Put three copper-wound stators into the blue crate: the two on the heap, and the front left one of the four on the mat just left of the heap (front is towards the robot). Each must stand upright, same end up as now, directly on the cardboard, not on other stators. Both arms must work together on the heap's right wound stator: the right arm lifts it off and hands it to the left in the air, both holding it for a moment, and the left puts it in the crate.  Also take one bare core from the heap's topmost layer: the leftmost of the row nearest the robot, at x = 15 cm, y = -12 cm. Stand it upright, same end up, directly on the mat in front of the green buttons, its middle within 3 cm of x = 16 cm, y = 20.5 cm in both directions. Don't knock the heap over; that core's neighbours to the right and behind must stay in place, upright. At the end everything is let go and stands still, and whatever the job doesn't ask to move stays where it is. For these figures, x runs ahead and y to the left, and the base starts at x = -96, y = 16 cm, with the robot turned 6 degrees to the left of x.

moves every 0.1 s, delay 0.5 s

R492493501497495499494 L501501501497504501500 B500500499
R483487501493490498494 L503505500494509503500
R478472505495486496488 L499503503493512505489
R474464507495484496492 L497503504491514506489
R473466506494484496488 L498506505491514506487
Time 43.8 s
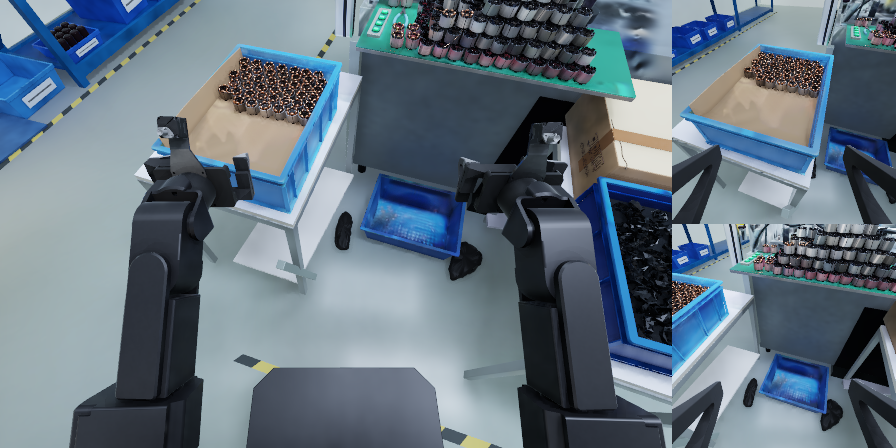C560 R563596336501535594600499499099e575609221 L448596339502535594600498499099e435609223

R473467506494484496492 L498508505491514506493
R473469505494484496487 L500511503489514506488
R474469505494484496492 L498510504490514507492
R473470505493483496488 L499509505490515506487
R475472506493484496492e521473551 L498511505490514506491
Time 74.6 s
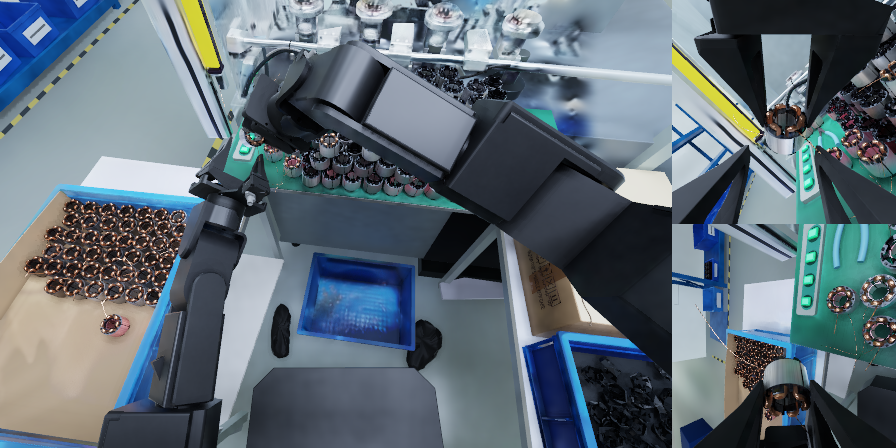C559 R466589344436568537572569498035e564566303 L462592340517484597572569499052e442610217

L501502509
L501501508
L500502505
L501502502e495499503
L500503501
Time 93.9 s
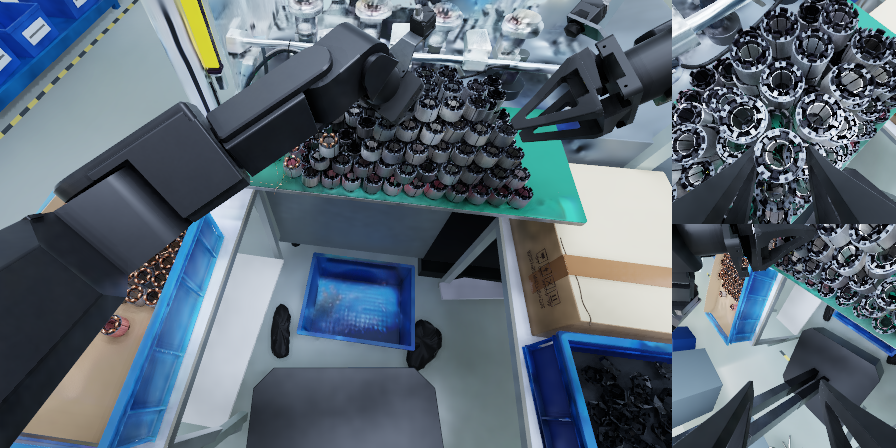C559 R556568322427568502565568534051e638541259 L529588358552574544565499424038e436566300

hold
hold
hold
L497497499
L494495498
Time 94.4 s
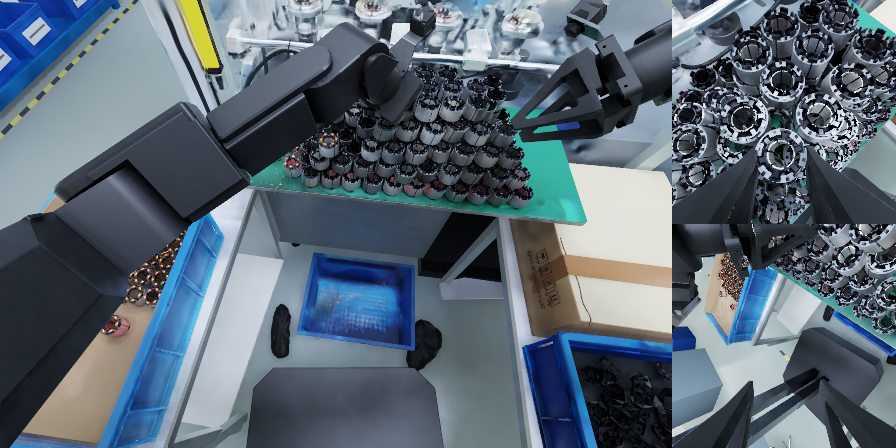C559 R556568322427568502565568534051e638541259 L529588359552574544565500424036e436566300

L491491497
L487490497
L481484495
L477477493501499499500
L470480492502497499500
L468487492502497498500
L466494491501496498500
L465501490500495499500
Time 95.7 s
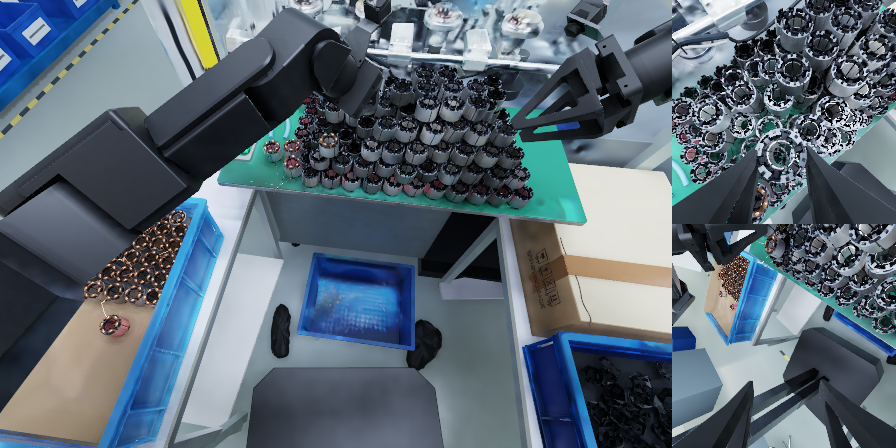C559 R556568322427568502565568534051e638541259 L511583355547574547571501429036e422566295

L466503493501495499500
L466504494501495499500
L466505496500495499500e480505477
L466507497500494500500e482505477
L467509498501494499500
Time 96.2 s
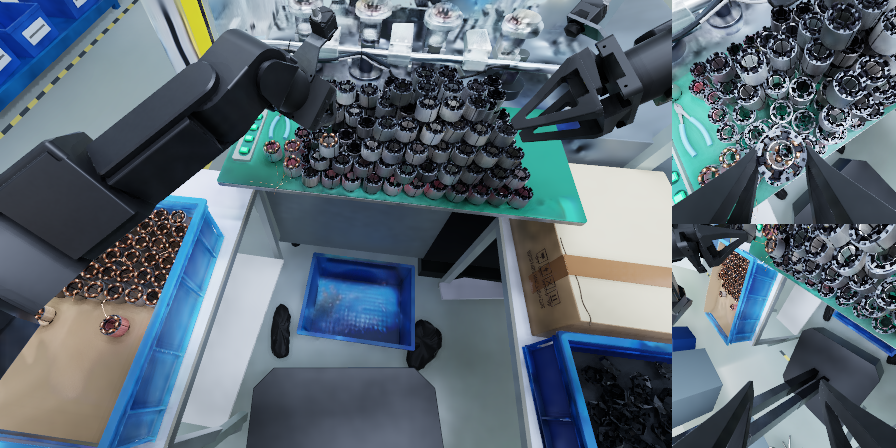C559 R556568322427568502565568534051e638541259 L493586353542575552577501436036e410568286

L467510499501495500500
L465511500501494500500
L466512502501493500500
L466514501499493500500
L464516502499493500500
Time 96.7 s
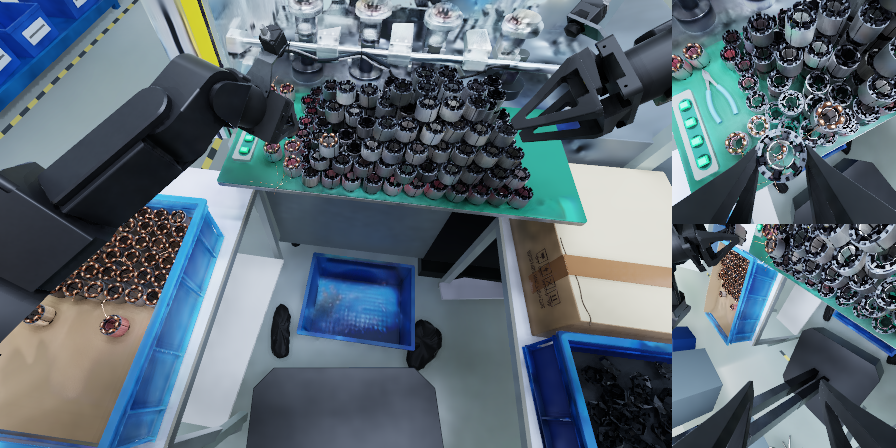C559 R556568322427568502565568534051e638541259 L477591352538574555583499444036e400570276

L463516503500493501500
L466520502499494501500
L470523502499495500500
L478527501499496500500e499508487
L485528499499497501500e502510489
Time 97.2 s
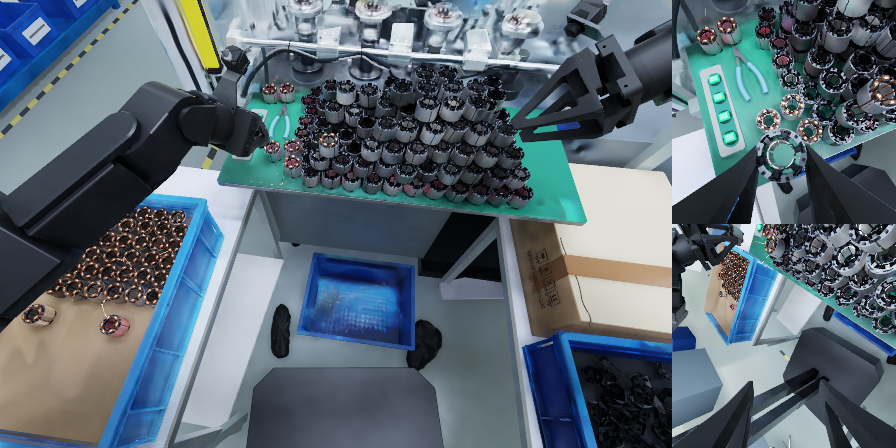C559 R556568322427568502565568534051e638541259 L463597352533573560588500452036e394570268

L492522500
L500516500
L504513501
L506514499
L506513498
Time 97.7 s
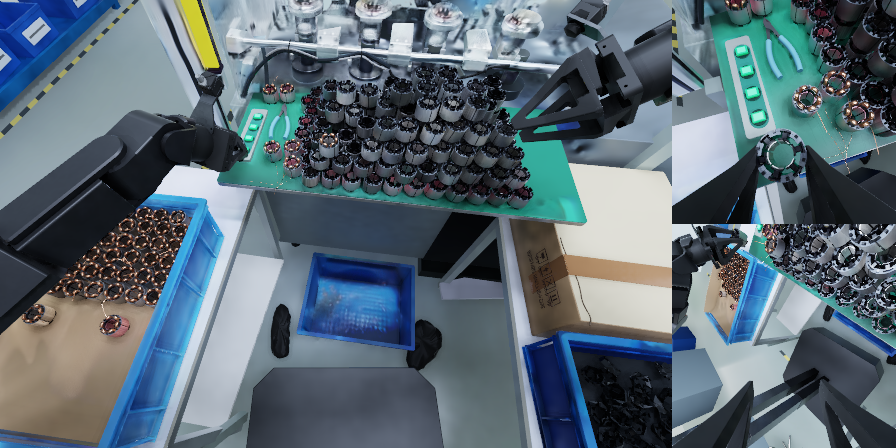C559 R556568322427568502565568534051e638541259 L451609353528574562591500459036e390571262

L506508498
L507508498
L507508498
L507511498
L507511497
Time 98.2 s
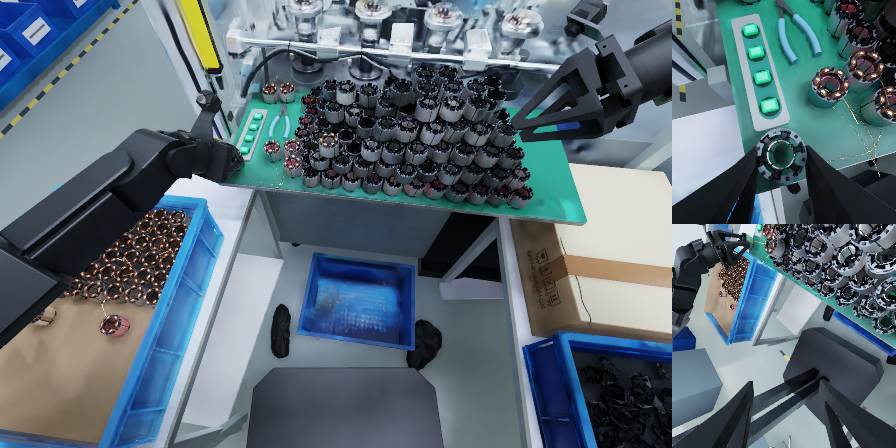C559 R556568322427568502565568534051e638541259 L448615354526574563592501461036e391573260

L507509498
L507505498
L507503498
L507502498500501499518
L507502498500501499518
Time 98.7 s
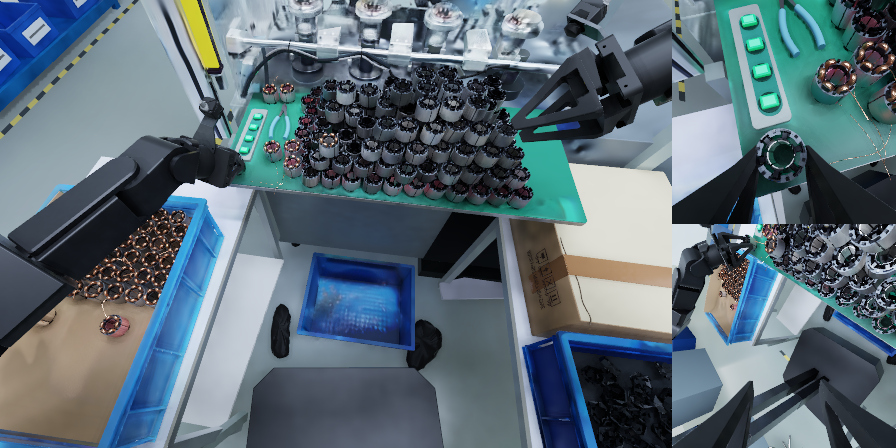C559 R556568322427568502565568534051e638541259 L448618354526573563592501461036e392573260

L506502498499500499511
L504501499
L503499499
L501499499
hold
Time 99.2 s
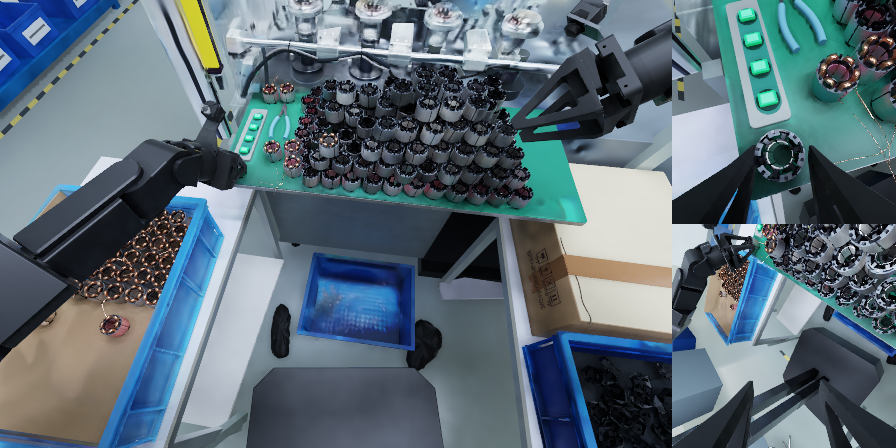C559 R556568322427568502565568534051e638541259 L448620354526574562592501460046e392574260

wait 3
L498488496
L496475492
L496461490
L490452490503501500500
L503452492503507500500
L520454494503512500500
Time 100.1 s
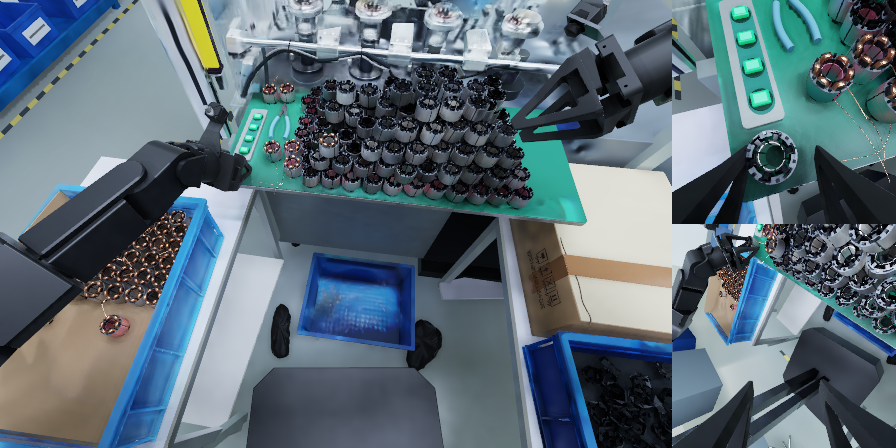C559 R556568322427568502565568534051e638541259 L449621353526574561592500461052e392574260

L531458499504515500500
L534461501504516499500
L532472498502514499500
L533476498502513499500e511500517
L536477498502514499500e513501518
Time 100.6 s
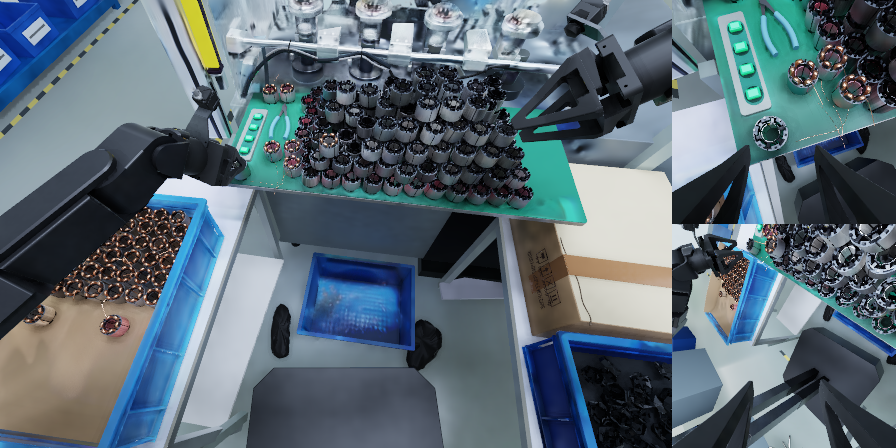C559 R556568322427568502565568534051e638541259 L452608346530576558589499455052e388571258

L536477500502514498500
L534480501502514499500
L530488501501512499500
L520495502500507499500
L513502505500504500500
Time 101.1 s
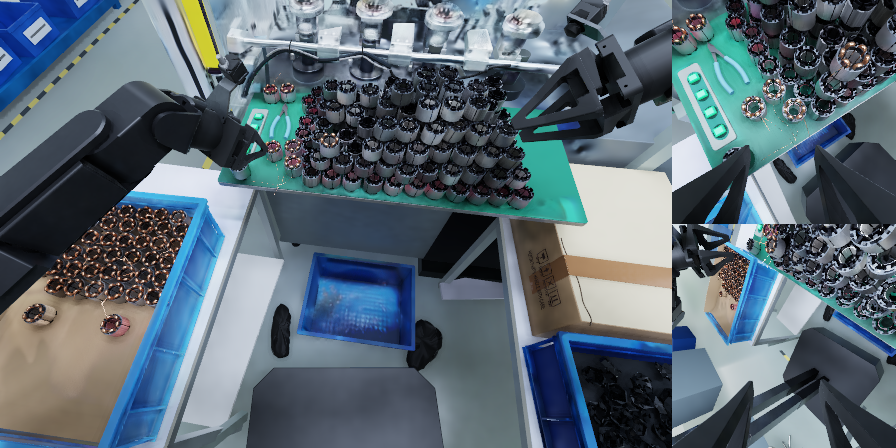C559 R556568322427568502565568534051e638541259 L467595344543575550575500434052e391568265

L512504507500503500500
L514504507500503500500
L512502507501503500500
L506500507
L503500507
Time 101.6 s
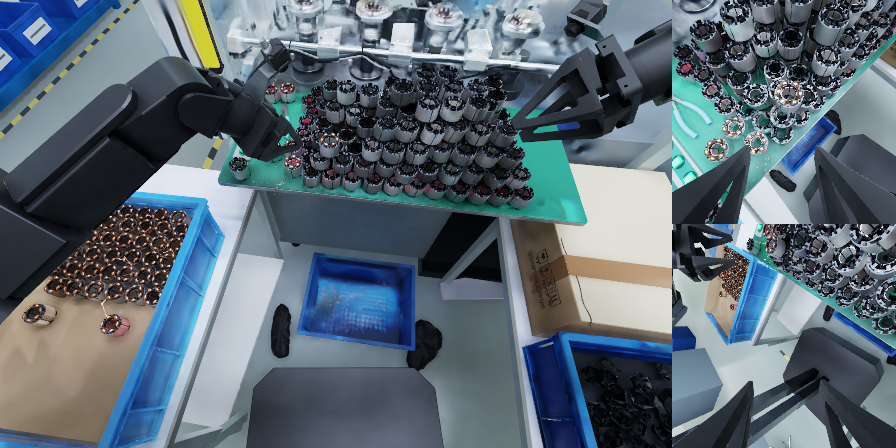C559 R556568322427568502565568534051e638541259 L482590343554574541560500420052e396568273

L503501507
L504502508
L504502508
L504502508
L503500506
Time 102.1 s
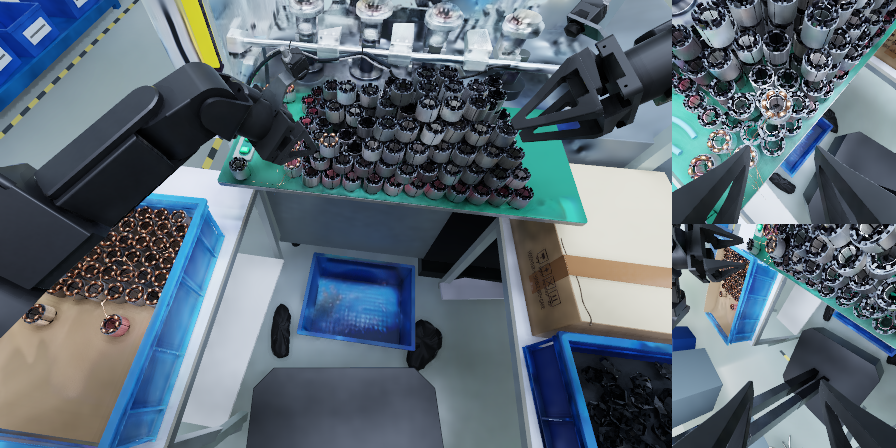C559 R556568322427568502565568534051e638541259 L487593343556574537556499417052e400569276

L501498505
L499496505
L499496505
L499496505
L499497504
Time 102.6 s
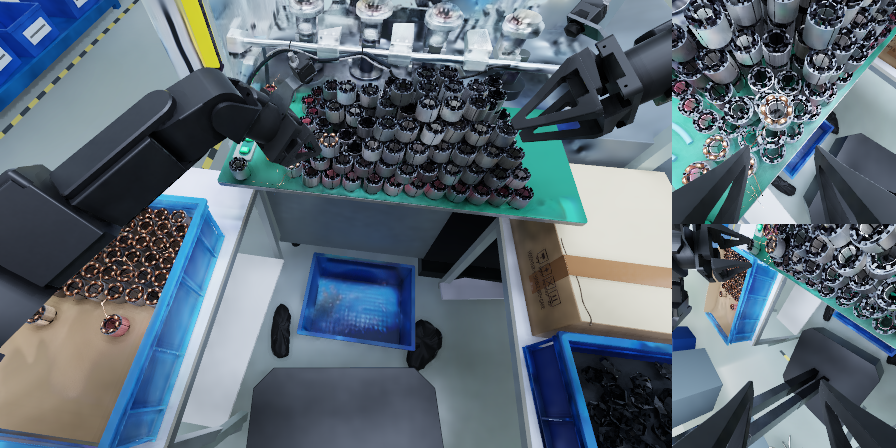C559 R556568322427568502565568534051e638541259 L489595345556574537556499417052e402570277

L500498502
hold
hold
L507507506
L512513510
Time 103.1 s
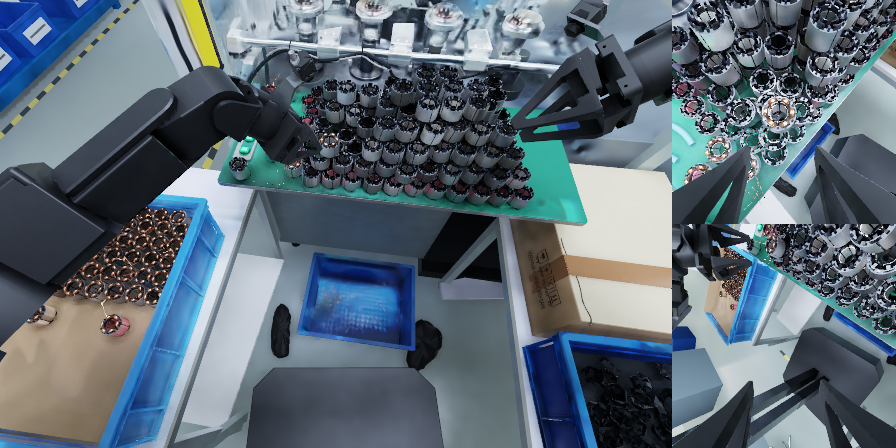C559 R556568322427568502565568534051e638541259 L489595346556574538556500417052e402570278

L511512507
L508511506
L505510507
L507511506
L506508504
L504507504
